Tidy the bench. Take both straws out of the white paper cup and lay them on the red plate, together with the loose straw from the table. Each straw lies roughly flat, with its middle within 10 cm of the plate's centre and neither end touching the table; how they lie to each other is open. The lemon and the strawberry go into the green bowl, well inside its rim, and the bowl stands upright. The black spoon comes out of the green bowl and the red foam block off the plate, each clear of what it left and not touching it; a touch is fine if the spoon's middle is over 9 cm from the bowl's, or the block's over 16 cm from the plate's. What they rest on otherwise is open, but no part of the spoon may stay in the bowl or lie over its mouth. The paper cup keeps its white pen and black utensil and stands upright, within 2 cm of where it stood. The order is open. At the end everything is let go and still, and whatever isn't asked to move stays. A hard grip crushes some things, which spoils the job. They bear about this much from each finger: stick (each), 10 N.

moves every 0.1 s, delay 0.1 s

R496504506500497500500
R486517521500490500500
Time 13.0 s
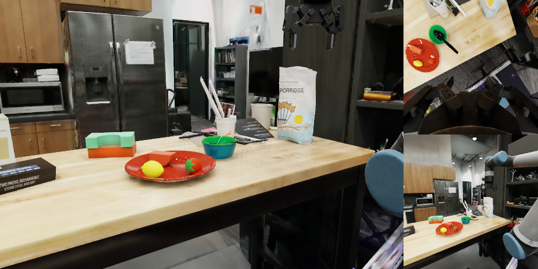C513 R569491441499600500600501503085

R470537540500479500500
R451561559500467500500
R434586570500456499500
R443575557500463499500
R435590554500458499500
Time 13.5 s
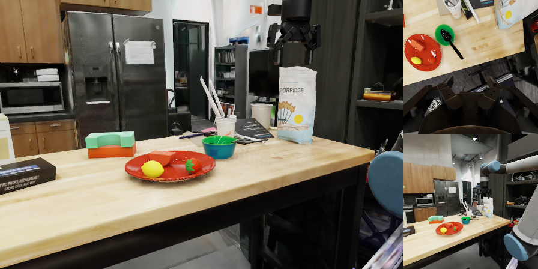C513 R558503454499600500596501526085

R431601547500456499500
R445583534499465499500
R444589528499464499500
R449585520499467499500
R458573513499472500500
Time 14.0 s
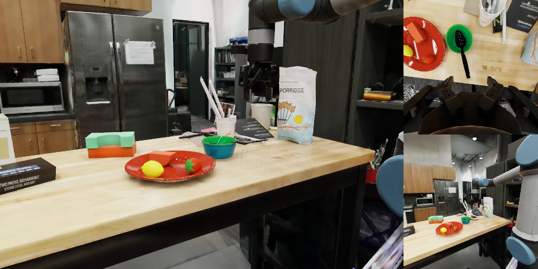C513 R538531469500600500576500565085

R470553507500480500500
R482534503500487500500
R491519500500493500500
R496511499499496499500
R498506498
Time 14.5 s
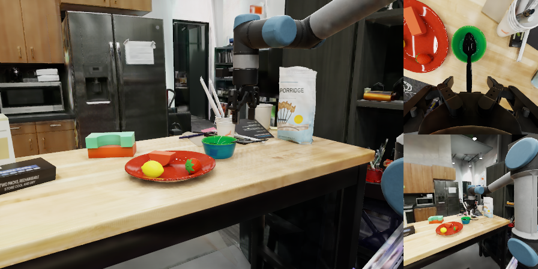C513 R531543471500600500564500577085

R499504498
R500503498
hold
hold
hold
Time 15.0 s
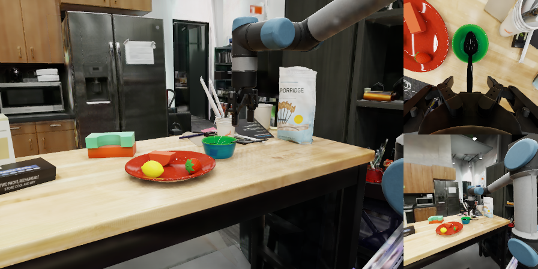C513 R531545471500600499563500578085

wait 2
R500505500499501499460
R500511500498501498460
R499517500497501496460
R499521500496501495490
R499518500497501496472
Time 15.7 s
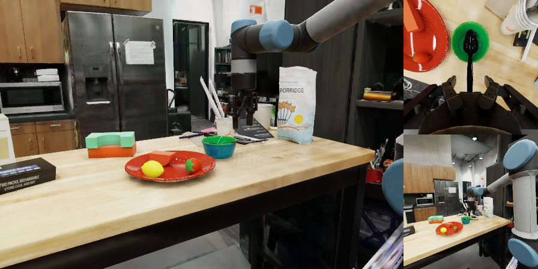C513 R531547470502600498563500577065

R499518500496501495486
R499519499496501495500
R499521499496501495500
R499523499495500495500
R499519500496500496500
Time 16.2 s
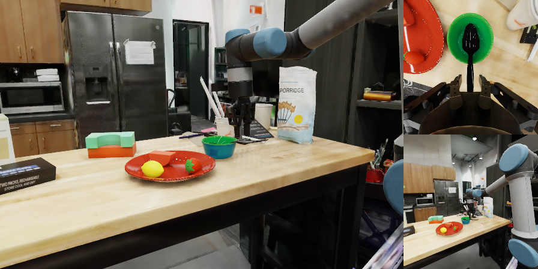C513 R531553470507600494564500577044

R499513500497500497500
R499508500
R499504500
hold
R499501501500500500460
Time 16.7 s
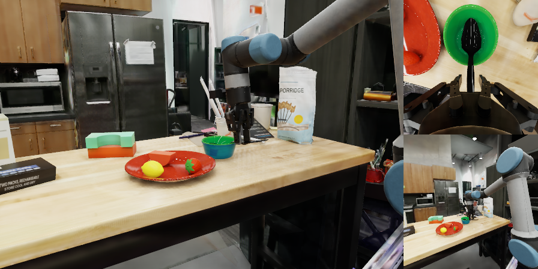C513 R531557470511599491564500577044

R500500501500500500460
R500500501500500500460
hold
R500499500500500500469
R500499500500500500481
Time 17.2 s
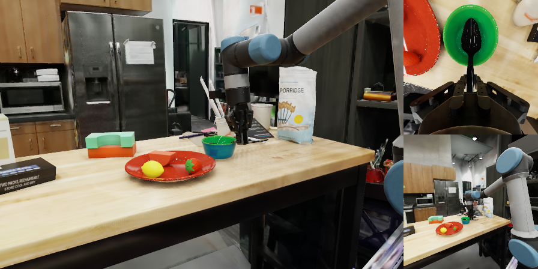C513 R530557470511599490564500577020

R500500500500500500481
R500500500500500500481
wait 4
R500494500
R500488500
R500482500
R500477500
R500475500
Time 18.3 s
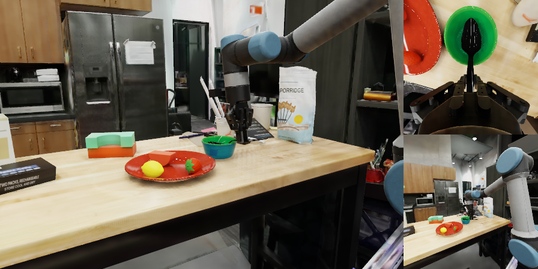C513 R530555470511599490564501577020

R500475500
R500475500
R500474500
R500474500
R500473500
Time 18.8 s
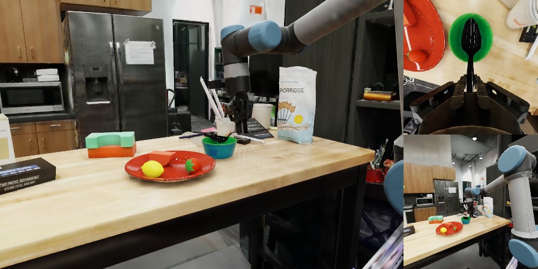C513 R530548470511599490564501577020

R500473500
R500475500
R500480500
R500486500
R500491500
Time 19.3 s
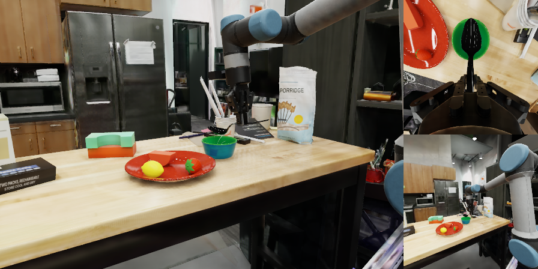C513 R530542470511599490564501577020

R500494500
R500496499
R500497499
hold
hold
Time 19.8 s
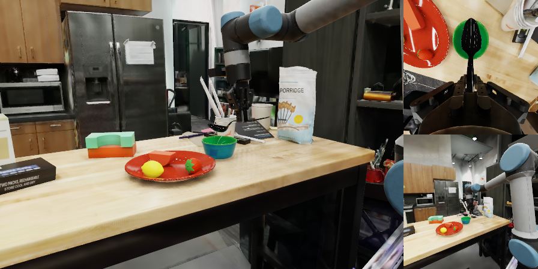C513 R530540470511599490564501577020

hold
R502503501501502501490
R508508503504506502490
R517515505508513505490
R528522506512520507490
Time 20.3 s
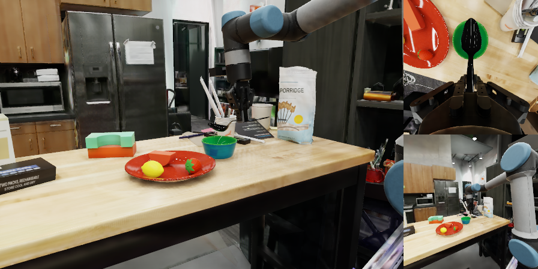C513 R531540470510599492565500576020

R537528506516527510490
R544532503518532512490
R548533500520534513490
R547531496519533514490
R543527494517529513490
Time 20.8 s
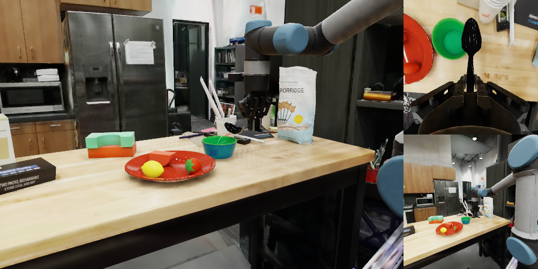C513 R541548472499600507583497555020

R534521494513522510490
R523514495508515507490
R514509497505509504490
R508505498502505502490
R504503499
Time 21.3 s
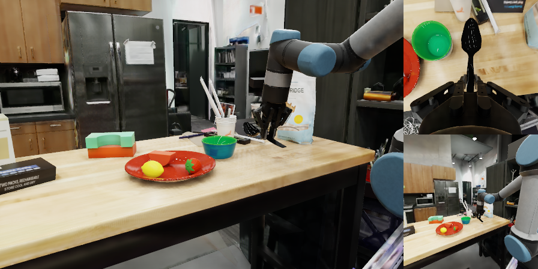C513 R550553470493598520593500536020

R502502500
R502502500
R501502501
R501502500
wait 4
R500506500
R500512500
R500518500
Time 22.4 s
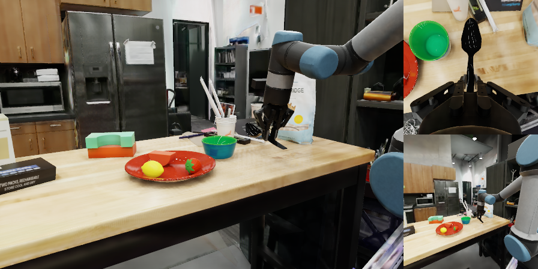C513 R551554470492597521594500534020

R500521500
R500522500
R500522500
R500523500
R500524500
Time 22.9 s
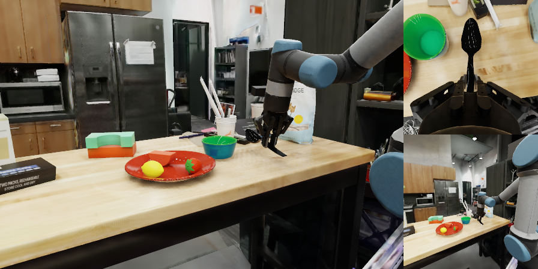C513 R551560470492597521594500534020

R500524500
R500523500
R500517500
R500511500
R500506500
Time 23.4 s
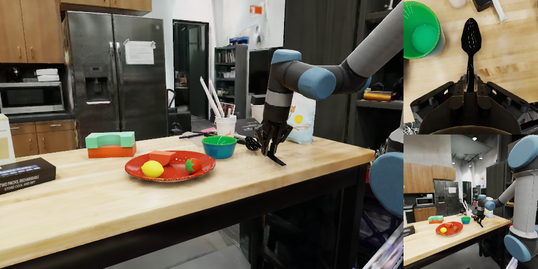C513 R551567470492597521594500534020

R500503500
R500502500500499500521
R500500500500499500521
R500500500500500500521
R500499500500500500521
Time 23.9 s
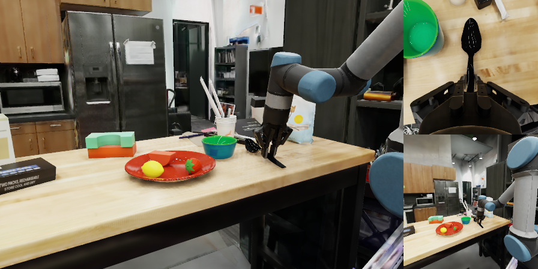C513 R551568470492597521594500534023

R500499500500500500514
hold
hold
hold
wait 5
R500493501500500500524
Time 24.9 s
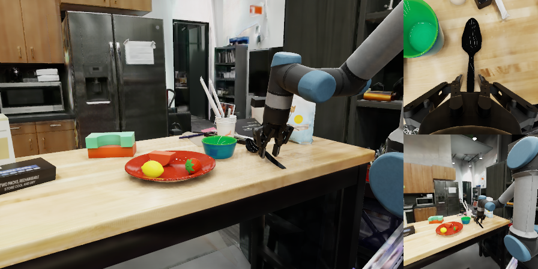C513 R551568470492598521594500535040

R500488500500500500524
R500482500500500500524
R500479500500500500524
R500477500500500500512
R500476500
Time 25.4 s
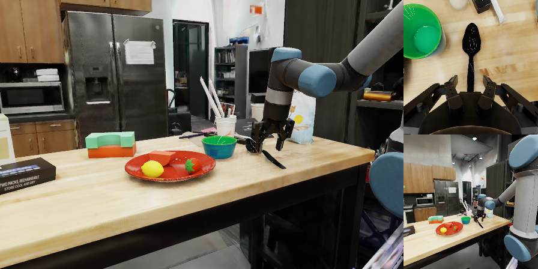C513 R551564470492597521594500535064

R500476500
R500478500
R500484500
R500490500
R500495500
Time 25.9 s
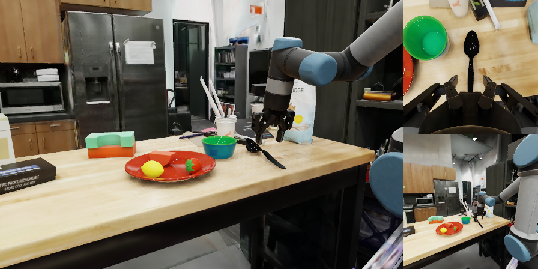C513 R551558470492597521594500535064

R500498500
hold
hold
R494500500500499500500
R479497501499495499500
R454494501497490499500
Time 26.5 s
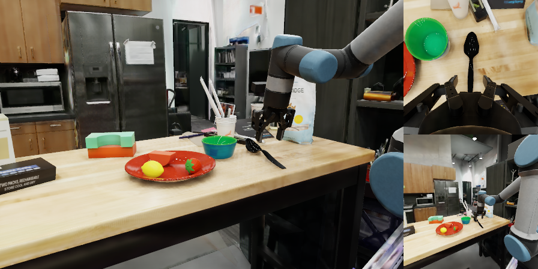C513 R551556470492597521594500535064

R425491499495483497500
R395489492493477496500
R370489480491471495500
R392493480493477496500
R380495466492474495500
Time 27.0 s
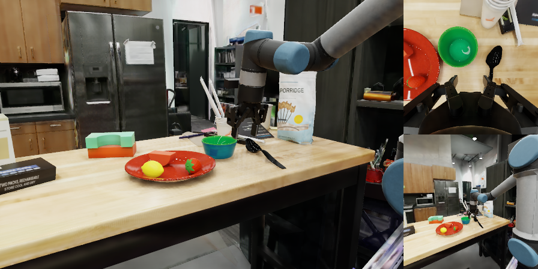C513 R528553469492599515586500551064

R371499451492472494500
R397501457494478495500
R388504442494476494500
R388507431494475494500
R413507442495480495500
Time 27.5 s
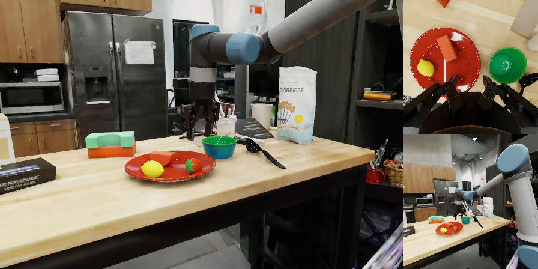C513 R493551457494600506570500571064

R415509435496480494500
R427509437496482495500
R441509445497485496500
R459508460498490497500
R475507474499494498500
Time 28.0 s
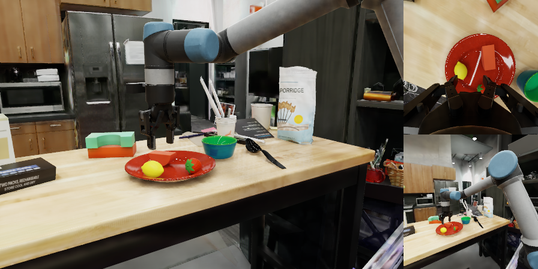C513 R469552439499600501555500583064

R486506485499497498500
R493505491
R496505495
R498505496
R499504498
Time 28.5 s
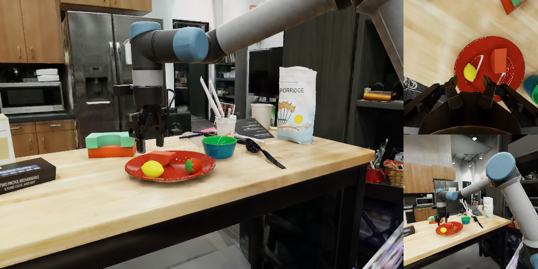C513 R464553435500600500552500585064

R500503499
R500502500
hold
hold
hold
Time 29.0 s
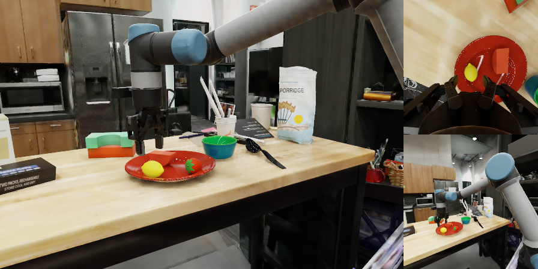C513 R464554434501600500552500586064

hold
R501505500497496502500
R501511500493492504500
R502516500490489506500
R502520501491489505500
R502522501492491504500
R502524501494493503500
R502525501495495503500
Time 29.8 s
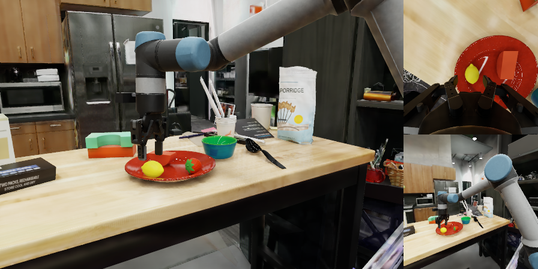C513 R464558434497600492543509590064

R502525501496496502500
R502523501497497502500
R502517501498498501500
R501511501
R501507501
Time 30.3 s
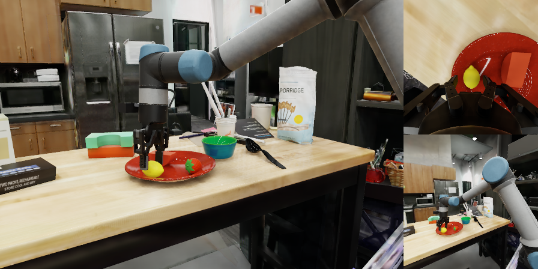C513 R465565434495599488539513591064

R501504501
R501503501499500500460
R501502501499500500460
R501501501499500500460
hold
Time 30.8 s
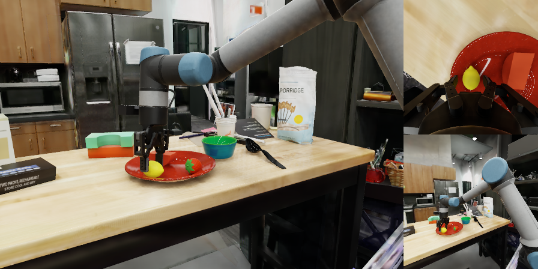C513 R465566434495599487538514591058

R501500501500500500460
R501500500500500500460
R501500500500500500460
R501500500500500500461
R501500500500500500461
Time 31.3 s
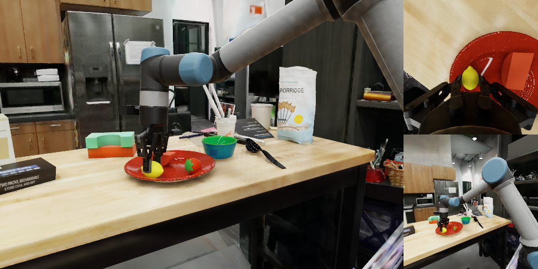C513 R465566434495599487538515591039

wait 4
R501494500
R501488500
R501482500
R500477500
R500473500
R499471500
R499470501
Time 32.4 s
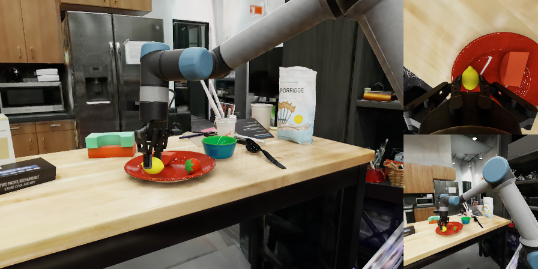C513 R465563434495599486538515591039

R499469501
R499475501
R499481500
R499486500
R499490500
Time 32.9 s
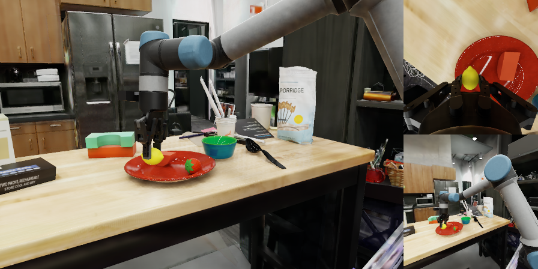C513 R465557434495599486538515591039

R499492500
R499493500
R499494500
R499495500
R500497500
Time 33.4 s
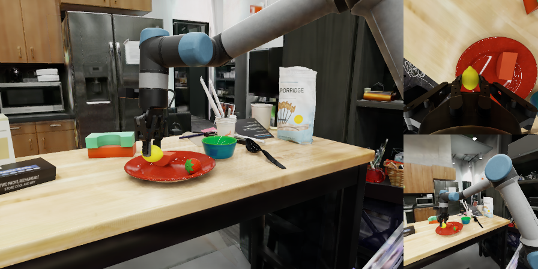C513 R465555434495599486538515591039

hold
hold
hold
R500502499
R500502499
R500502499
R500502499
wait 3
R509500515501502499490
R532497550503506499490
R568494594506512497490
